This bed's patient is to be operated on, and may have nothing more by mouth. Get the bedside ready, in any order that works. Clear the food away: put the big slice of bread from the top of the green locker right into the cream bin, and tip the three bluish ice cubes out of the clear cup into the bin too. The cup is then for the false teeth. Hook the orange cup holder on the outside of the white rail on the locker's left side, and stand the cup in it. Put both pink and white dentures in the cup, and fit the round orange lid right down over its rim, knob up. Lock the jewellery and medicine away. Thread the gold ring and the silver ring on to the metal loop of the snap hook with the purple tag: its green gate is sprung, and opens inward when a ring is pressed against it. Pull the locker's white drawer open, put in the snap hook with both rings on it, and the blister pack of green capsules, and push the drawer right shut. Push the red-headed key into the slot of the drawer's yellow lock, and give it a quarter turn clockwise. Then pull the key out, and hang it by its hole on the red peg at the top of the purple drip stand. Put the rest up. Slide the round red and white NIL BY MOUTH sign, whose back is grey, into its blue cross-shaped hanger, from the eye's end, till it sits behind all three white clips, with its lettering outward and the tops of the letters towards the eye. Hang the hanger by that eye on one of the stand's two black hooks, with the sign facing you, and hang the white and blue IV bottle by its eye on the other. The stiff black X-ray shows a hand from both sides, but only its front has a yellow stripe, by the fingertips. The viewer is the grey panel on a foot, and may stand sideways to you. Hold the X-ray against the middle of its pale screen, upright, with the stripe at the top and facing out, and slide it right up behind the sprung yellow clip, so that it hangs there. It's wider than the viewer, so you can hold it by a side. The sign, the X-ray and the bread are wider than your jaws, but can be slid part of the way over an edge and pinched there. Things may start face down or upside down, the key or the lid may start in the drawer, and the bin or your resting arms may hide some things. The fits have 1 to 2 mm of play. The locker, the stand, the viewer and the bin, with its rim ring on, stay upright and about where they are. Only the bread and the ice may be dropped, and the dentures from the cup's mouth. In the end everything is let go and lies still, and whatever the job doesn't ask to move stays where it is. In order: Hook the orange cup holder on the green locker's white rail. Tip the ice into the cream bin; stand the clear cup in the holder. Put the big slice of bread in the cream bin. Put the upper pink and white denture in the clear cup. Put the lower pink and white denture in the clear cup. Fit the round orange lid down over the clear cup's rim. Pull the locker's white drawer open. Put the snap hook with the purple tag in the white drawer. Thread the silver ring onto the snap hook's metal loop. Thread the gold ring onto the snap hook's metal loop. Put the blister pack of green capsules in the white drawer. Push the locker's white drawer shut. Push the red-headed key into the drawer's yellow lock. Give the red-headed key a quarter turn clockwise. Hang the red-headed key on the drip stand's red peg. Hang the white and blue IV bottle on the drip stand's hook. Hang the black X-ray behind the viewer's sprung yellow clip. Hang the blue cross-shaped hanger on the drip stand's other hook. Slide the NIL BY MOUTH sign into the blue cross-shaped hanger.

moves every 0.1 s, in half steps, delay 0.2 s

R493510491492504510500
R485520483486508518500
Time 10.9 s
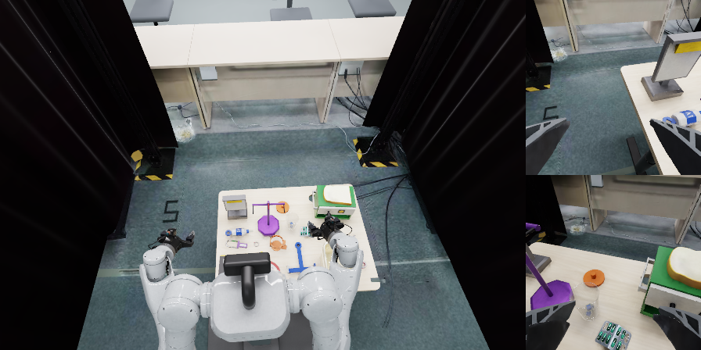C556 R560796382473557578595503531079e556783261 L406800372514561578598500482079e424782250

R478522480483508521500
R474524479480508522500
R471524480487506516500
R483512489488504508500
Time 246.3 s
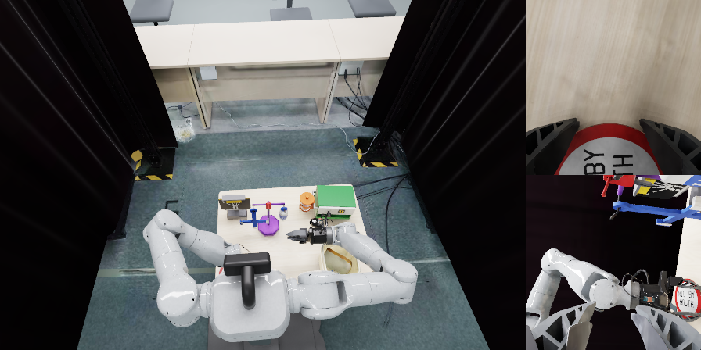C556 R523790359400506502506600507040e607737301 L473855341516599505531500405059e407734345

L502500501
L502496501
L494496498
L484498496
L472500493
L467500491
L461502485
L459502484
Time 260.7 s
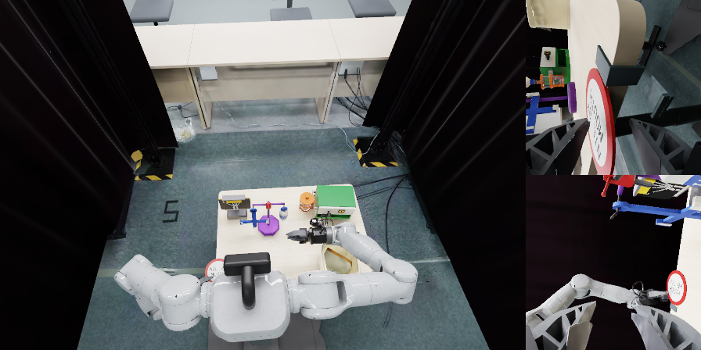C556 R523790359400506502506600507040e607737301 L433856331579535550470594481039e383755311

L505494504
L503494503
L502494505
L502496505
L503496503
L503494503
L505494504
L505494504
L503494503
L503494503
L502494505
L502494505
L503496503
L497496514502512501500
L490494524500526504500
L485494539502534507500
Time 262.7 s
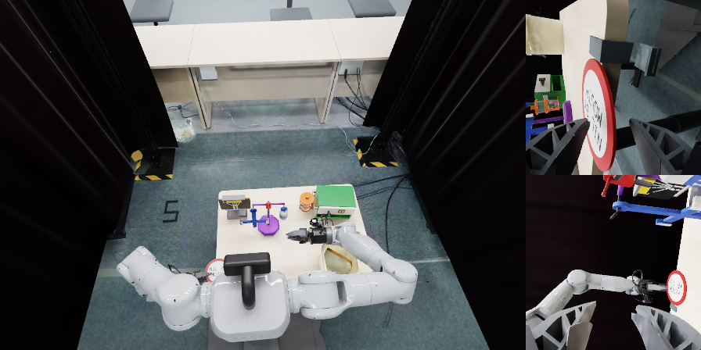C556 R523790359400506502506600507040e607737301 L430856336588542522459591489039e386751319

L508494540502536507500
L511496537500536506500
L513498537500534506500
L513496531500528504500
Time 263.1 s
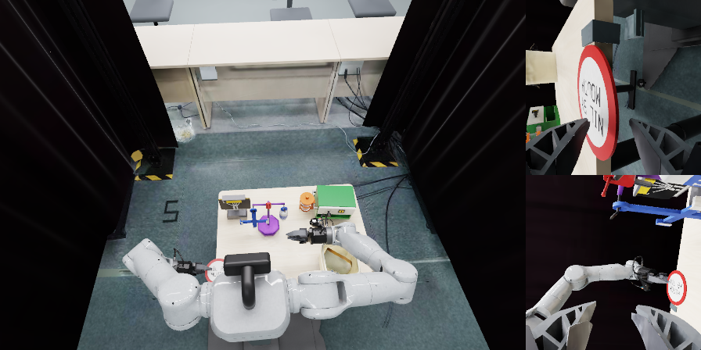C556 R523790359400506502506600507040e607737301 L430856343588547499453588501039e391751326

L511496526501524503500e520506514
L506498513501514503500e507504503
L508494512
L506494500
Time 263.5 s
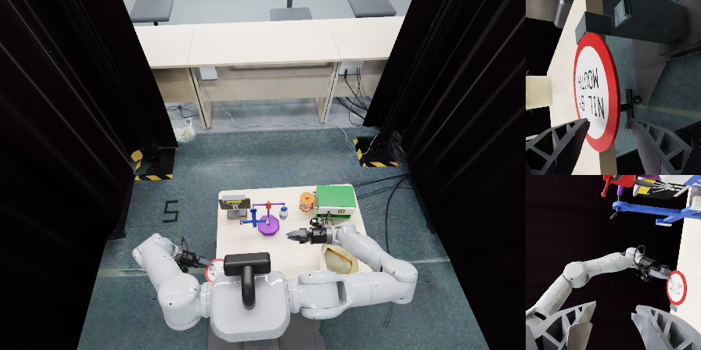C556 R523790359400506502506600507040e607737301 L431857347585551485450586508039e396752330

L504496501
L502496501
L502496501
L504496501
L504496500
L504496500
L504496500
L502496501
L502496501
L504496501
L504496500
L504496500
L504496500499500497461
L504496500499500497461
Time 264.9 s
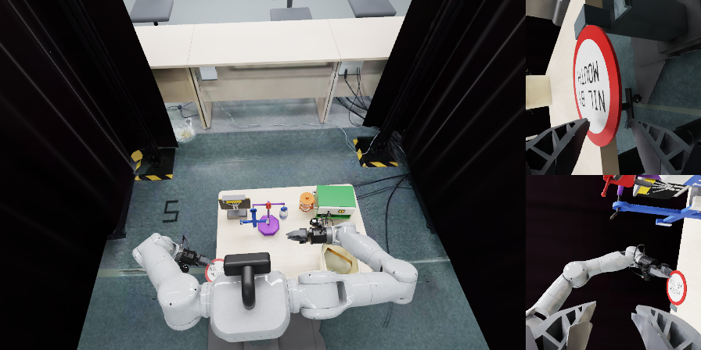C556 R523790359400506502506600507040e607737301 L432856348584551485449586509039e396752330

L504496500499500497476
L503500499501500498485
L503500499501500498485
L503500499500500500485
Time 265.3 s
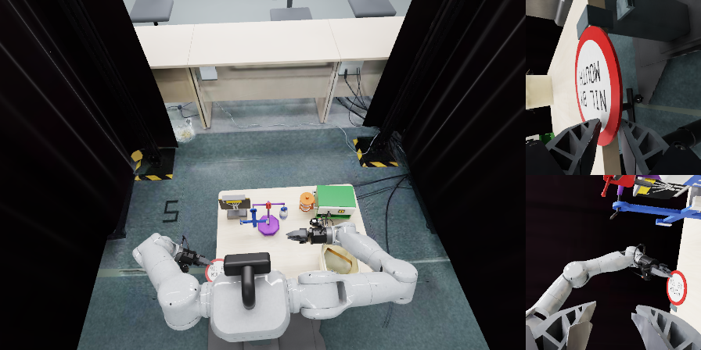C556 R523790359400506502506600507040e607737301 L432856348585550485450586509016e396752330

hold
hold
hold
hold
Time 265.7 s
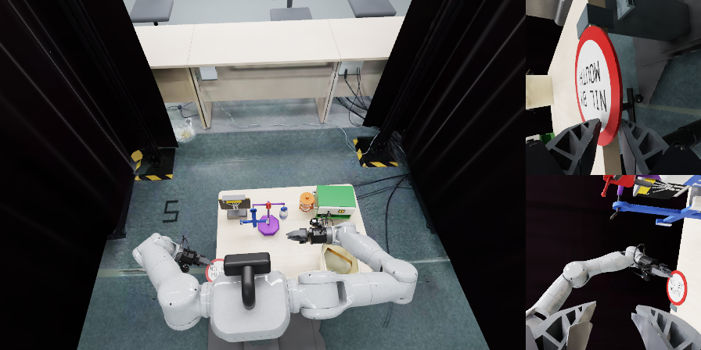C556 R523790359400506502506600507040e608737301 L432856348585551485450586509016e395751330

R481508499507510498529 L500476500
R462514498516520498529 L500452500
R437524486525532497516 L501430503
R419534483532544495500 L502422505501500496489
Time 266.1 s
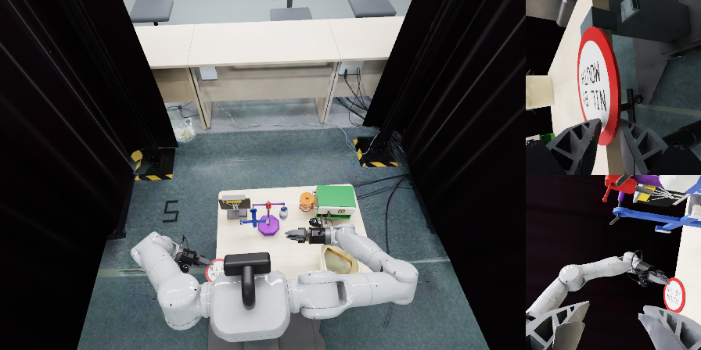C556 R520791360401507508508599512060e608737300 L432853347585551484450586509013e394748331

R407546474532548495500 L513424511509502495492
R403552472534548496500 L519430516517504496495e463436479
R401564472533546498500 L542434530533508492500e466448476
R402572476532546500500 L562434544547510484500
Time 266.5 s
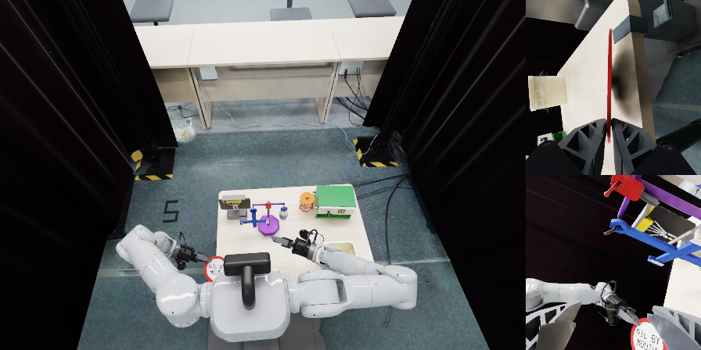C556 R503800359412504547523590537069e605745295 L433839348584552485450585514003e387733330

R417570480526540500500e412636450 L575432549554514483500
R431562484522534500500e407612446 L575434549558516484498
R458546492515526500500 L579432551560518483498
R471534493509516499500 L578432548560518483498
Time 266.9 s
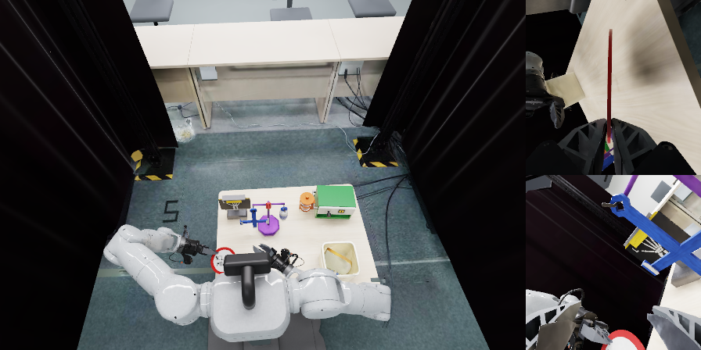C556 R486813356429491570538579548069e592767289 L446827357588548496461577551003e383725327

R486518497504508500500 L578434548560518483498
R493508497e486510475 L578434548559518482498
Re493504474 L579434546558520484498e509502510
L579436546560520485498e512504513
